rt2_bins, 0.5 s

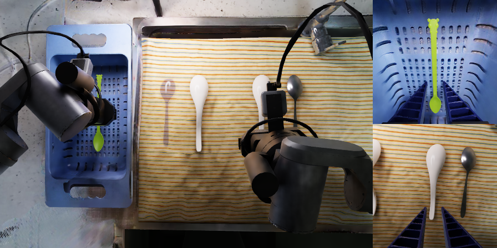R 306 -122 60, 31 2 -95, 7 -100 0, 28. L 343 252 -9, 0 0 -100, 1 -100 0, 30. Camera 296 2 870, 4 5 -100, 0 -100 -5

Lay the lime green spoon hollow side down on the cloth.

0 128 128 128 128 128 128 183 128 128 131 128 128 128 255
